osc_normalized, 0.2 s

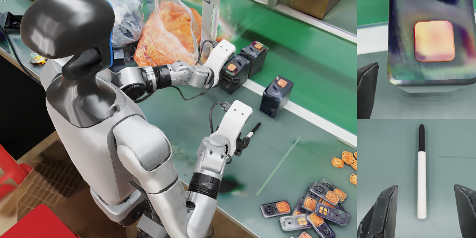R 294 -167 87, 83 8 -56, 10 -100 0, 43. L 460 9 71, 84 -1 -55, -1 -100 1, 79. Camera -194 -421 825, 44 43 -79, 70 -71 0

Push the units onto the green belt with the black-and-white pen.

[0.000, 0.000, 0.000, 0.000, 0.000, 0.000, -0.05, 0.003, 0.003, 0.001, -0.006, -0.002, -0.007, -1.00]
